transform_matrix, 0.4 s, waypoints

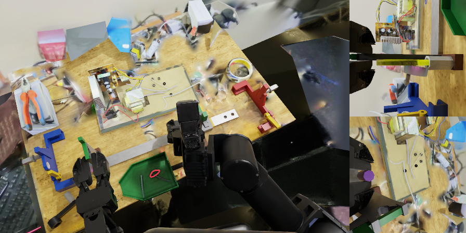R 448 -59 98, 71 -5 -71, -8 -100 -1, 19. L 373 212 153, 93 17 -34, -18 98 0, 12. Camera 157 24 823, 40 -9 -91, -21 -98 0
right matrix: 0.705 -0.077 0.705 0.448 -0.063 -0.997 -0.046 -0.059 0.707 -0.012 -0.707 0.098; gripper: 0.019
left matrix: -0.337 -0.176 0.925 0.373 -0.060 0.984 0.165 0.212 -0.940 0.000 -0.342 0.153; gripper: 0.012

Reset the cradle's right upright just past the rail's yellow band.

right matrix: 0.701 -0.089 0.708 0.452 -0.063 -0.996 -0.062 -0.071 0.711 -0.002 -0.704 0.099; gripper: 0.000
left matrix: -0.336 -0.176 0.925 0.373 -0.060 0.984 0.165 0.212 -0.940 0.000 -0.342 0.153; gripper: 0.000
